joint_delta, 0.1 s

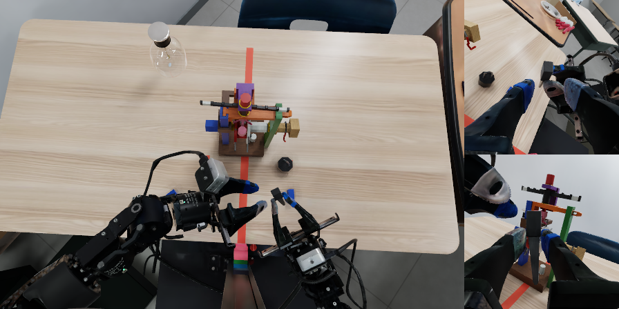R joints -32 14 -13 81 -11 3 65, 187 -69 197, 80 51 30, 48 -86 17, 15. L joints 4 -44 36 115 -58 -23 23, 188 -29 222, 25 -93 -26, -79 -36 50, 33. Camera 143 19 762, 22 1 -98, 6 -100 0

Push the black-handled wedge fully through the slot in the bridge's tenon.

R501500500499500500500485 L482529514487516507515499
